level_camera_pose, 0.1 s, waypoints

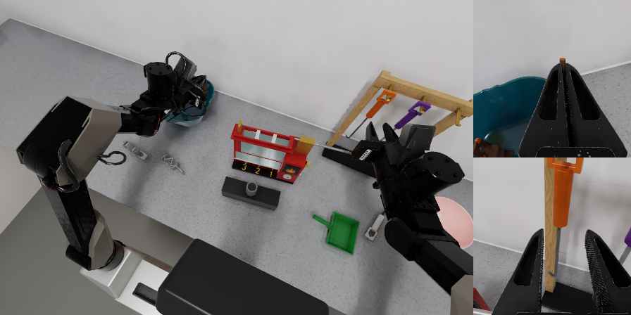R 327 436 280, 12 15 98, 99 0 -12, 33. L -104 504 494, 49 29 83, 81 21 -55, 4. Camera 727, 0 91 42, 100 0 0
R582609320512515598599500488033 L474626373549529583581521445004

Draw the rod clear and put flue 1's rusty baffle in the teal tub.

R582609320512515598599500488034 L468632378545529584582522448000
